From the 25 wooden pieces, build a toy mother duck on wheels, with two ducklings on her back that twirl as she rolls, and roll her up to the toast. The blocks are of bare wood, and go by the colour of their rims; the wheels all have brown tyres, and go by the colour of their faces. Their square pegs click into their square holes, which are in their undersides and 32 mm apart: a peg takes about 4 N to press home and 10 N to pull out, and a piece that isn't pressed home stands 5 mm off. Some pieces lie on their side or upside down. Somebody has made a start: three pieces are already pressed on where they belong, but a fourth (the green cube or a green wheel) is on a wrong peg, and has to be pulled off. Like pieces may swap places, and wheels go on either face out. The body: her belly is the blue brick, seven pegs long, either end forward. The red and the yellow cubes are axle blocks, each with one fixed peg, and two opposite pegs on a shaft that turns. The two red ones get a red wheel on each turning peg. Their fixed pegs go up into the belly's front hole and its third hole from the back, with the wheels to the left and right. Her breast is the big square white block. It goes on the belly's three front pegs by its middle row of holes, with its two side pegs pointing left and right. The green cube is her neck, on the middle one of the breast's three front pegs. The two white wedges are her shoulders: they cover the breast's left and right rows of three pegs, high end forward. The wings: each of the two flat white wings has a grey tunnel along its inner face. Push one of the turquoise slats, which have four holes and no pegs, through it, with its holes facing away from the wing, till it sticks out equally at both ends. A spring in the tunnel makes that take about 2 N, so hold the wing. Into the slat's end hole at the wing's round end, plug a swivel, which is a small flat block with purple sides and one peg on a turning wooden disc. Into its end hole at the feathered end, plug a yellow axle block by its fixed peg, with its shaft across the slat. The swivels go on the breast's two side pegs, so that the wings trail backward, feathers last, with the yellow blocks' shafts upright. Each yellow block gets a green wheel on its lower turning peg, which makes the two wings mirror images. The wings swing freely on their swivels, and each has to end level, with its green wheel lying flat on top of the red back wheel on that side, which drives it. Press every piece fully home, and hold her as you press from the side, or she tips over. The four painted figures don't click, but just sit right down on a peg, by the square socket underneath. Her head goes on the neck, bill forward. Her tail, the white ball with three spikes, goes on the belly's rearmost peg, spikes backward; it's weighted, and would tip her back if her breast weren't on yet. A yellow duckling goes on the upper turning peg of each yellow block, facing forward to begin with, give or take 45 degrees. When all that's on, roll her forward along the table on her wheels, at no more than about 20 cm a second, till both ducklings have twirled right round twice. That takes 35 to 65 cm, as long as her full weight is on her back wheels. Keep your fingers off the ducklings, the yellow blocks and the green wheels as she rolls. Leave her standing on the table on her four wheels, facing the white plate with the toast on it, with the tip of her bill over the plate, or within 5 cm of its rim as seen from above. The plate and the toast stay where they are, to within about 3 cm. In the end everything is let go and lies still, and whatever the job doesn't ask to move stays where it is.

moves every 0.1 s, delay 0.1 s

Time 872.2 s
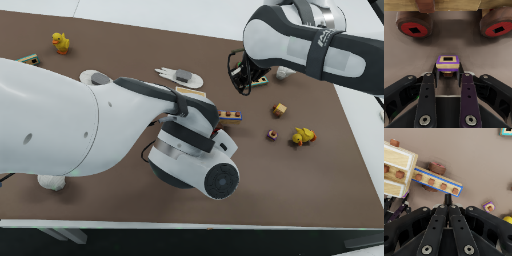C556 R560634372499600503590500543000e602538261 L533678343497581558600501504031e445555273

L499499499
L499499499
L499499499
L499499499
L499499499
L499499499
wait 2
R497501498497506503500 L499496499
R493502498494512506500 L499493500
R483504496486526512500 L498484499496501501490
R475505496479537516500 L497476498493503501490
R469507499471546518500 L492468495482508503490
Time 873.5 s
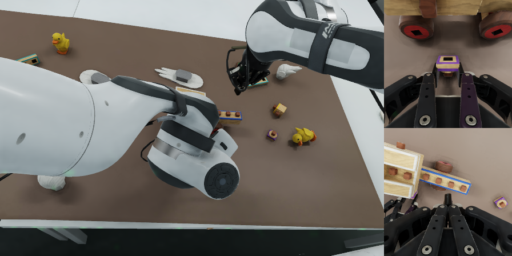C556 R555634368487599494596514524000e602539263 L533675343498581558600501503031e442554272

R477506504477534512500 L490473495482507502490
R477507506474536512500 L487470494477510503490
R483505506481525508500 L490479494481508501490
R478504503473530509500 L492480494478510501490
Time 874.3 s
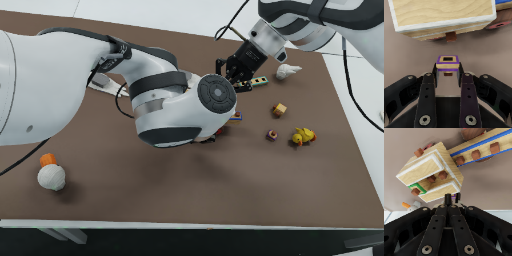C556 R539637365447576463577524440000e600543280 L524660344498597526599506486031e431548271

R476507506460528505500 L510499509494502498490
R485506506473518503500 L513501504495502498490
R492505505483511501500 L513503502495502498490
R497507504490506500500 L513503502495501498490
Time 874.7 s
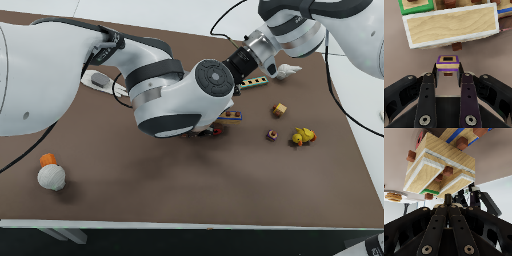C556 R533640365435561455560505420000e600547290 L523659345498597525599506485031e431548272

R499509502494503500500 L513503502495501497490
R500510502495502500500 L513503503495501497490
R500511502496502500500 L513503503495501497490
R500509503496502500500 L512503503496501498490
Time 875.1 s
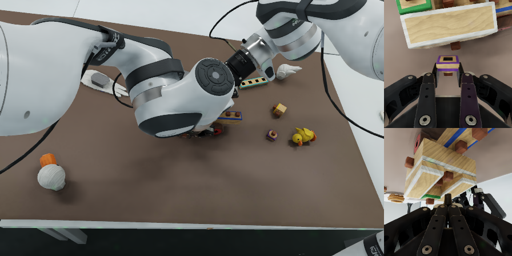C556 R532642365435560454559503420000e600548292 L524659345499597523599505484031e431548273

R500506503497502500500 L509504503497500499490
R500504504498502500500 L506503501
R500503504 L502501500
R500502504
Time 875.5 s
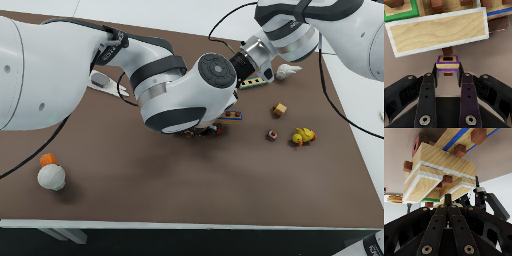C556 R532643365435559453559502419000e600549293 L527660346500598520599503484031e433550274

R500502504 L498498499
R500503504 L497497499
R499503503 L497498499
R499502503 L497498499
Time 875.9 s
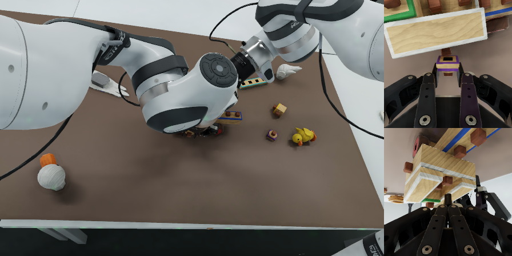C556 R533644365434559454558501419000e600549293 L527660346500598520599503484031e433550275

R498500502 L497498499
R498499501 L498498499
L498498499
L498498498
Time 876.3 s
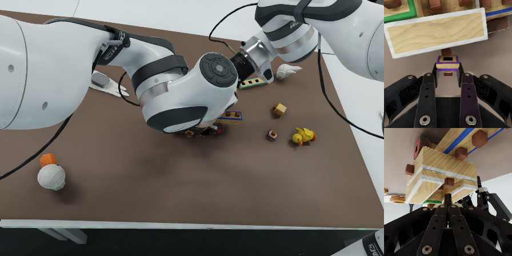C556 R532644366434559453558501418000e600550294 L527660346500598520599503484031e433550275

L498498498
L498499498
L498500499
L498501499
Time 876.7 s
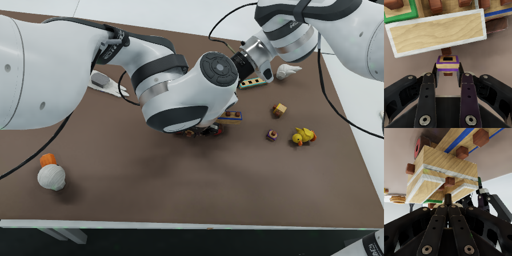C556 R532644366434559454558501418000e600550294 L527659346500598520599503484031e433550274

L498502499
L499501499
hold
hold
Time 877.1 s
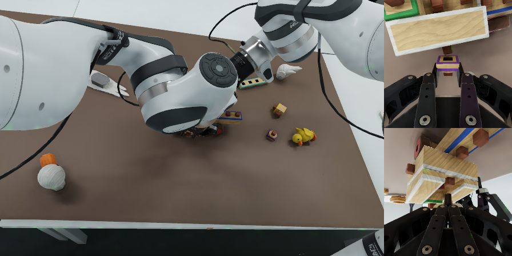C556 R532644366434559454558501418000e600550294 L527660346500598520599504484031e433550274

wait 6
R501503499
R501506499
R501509499
R501512499
R501516499
R501518499500499499500
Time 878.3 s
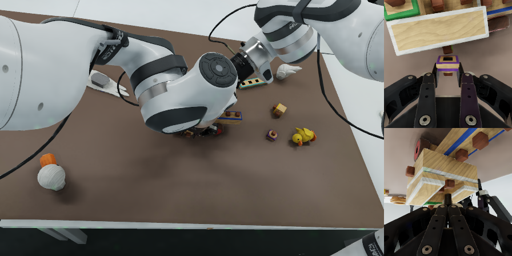C556 R532646366434559454557500418000e600550294 L527660346500598520599504484031e433549274

R502521499
R503522499501498498500
R504520499502498498500
R504525499502498498500
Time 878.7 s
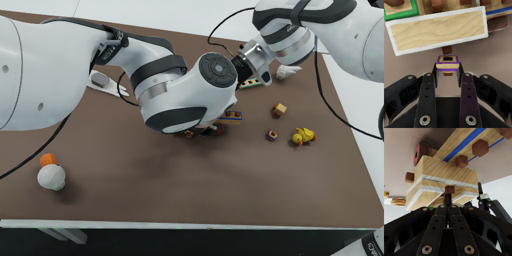C556 R532647366434559454557500418000e600550295 L527660346500598520599503484031e433549274

R505529499502497497500
R505532499502497497500
R505532499502497497500
R506535499502497496500
R506538500503497496500
R507541500503497495500
R507544500503497495500
R507544500503497495500
R507544500503497495500
R507544500503497495500
R507544500503497495500
R507544500503497495500
R507544500503497495500
R507544500503498495500
R507544500503498495500
R507544500503498495500
R507544500503498495500
R507544500503498495500
R507544500503498495500
R507544500503498495500
R507544500503498495500 L500501503
R507544500503498495500 L499501505499501500490
R507544500503498495500 L500501507
R507544500503498495500 L500501508
R507544500503498495500 L501501509
